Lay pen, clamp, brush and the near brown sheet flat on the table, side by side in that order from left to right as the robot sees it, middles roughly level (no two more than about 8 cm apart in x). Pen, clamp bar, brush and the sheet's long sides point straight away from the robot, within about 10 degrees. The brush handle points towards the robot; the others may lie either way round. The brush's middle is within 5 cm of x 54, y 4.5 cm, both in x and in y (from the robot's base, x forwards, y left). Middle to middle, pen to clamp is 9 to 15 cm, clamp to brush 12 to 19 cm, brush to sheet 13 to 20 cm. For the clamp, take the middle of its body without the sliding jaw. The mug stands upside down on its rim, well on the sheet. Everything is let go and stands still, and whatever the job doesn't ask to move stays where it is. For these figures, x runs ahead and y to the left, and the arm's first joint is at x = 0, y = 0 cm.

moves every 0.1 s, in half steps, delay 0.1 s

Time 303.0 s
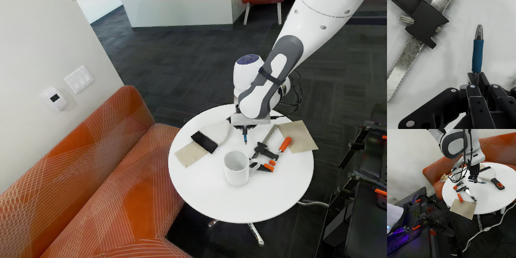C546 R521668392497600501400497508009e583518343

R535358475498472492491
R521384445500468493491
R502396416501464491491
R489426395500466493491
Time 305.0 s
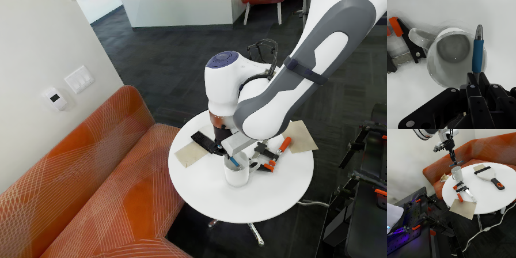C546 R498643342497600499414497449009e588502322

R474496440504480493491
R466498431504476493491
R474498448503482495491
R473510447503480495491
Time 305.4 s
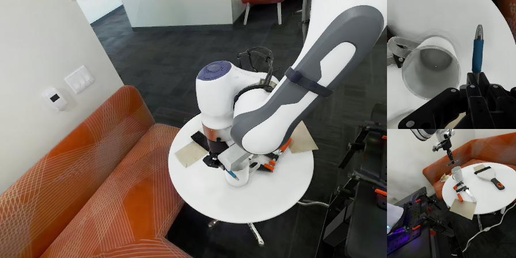C546 R494642333498600499419497442009e586503319

R473520447504478493491
R470528440504474493491
R475552450504474493491
R483574468504472493491
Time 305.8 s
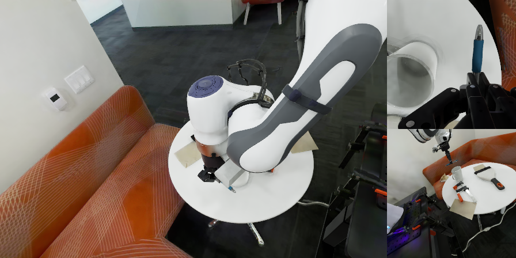C546 R489646322498600498427497432009e582508317

R491590485506472494491
R493570500505480496491
R490574505506480499491
R490574505504478500491
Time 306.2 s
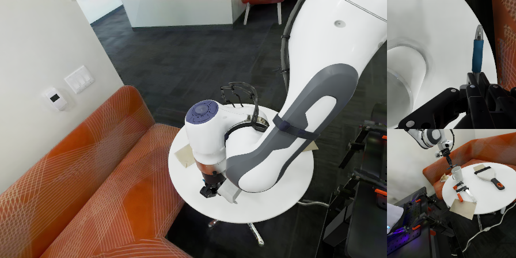C546 R489657320501600498434499425009e577514317

R491576506504476500491
R494558506504482500491
R494552506503486502491
R491544506503490502491
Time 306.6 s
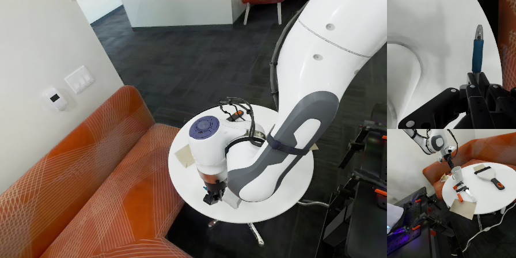C546 R488668319501600499441499419009e572522317

R493540507503490502491
R494536506504492500491
R496528507503494499491
R496522507503494499491
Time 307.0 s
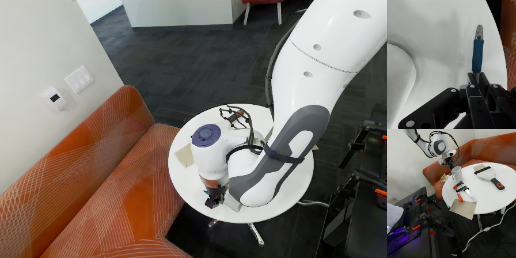C546 R488674319501600499443499418009e570526318

R494518506
R496518507
R496518507
R497520505
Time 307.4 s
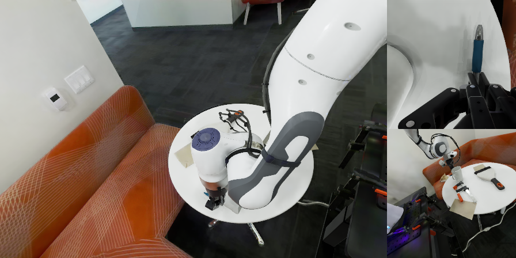C546 R488677319501600499444499417009e569529318

R497514505
R496508507
R497502508
R498500506
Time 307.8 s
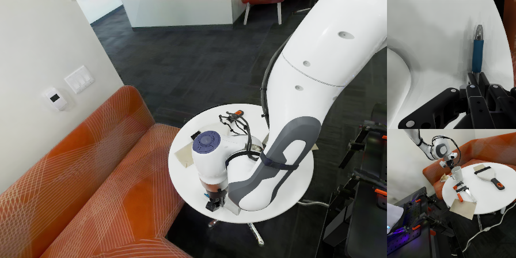C546 R488679319501600498444499417009e569531318

R498498506
R498498506
R498498506
R500498504
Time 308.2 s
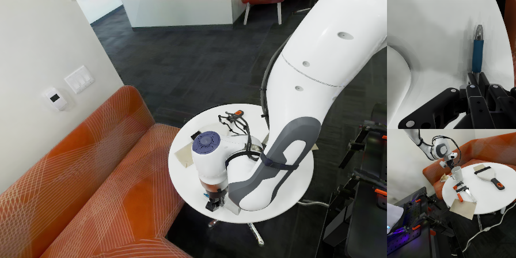C546 R487679320501600499446500416009e569531318

hold
hold
hold
hold
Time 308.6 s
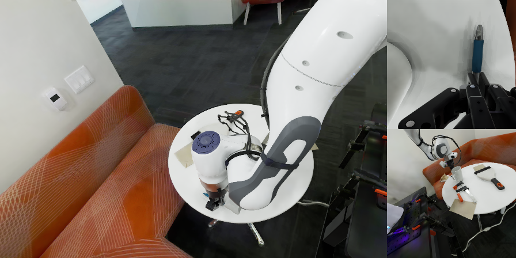C546 R487679320501600500446500416009e569531318

R501500498502502501514
R501500498500502500513
R503500499500502500513
R503500499500502500505
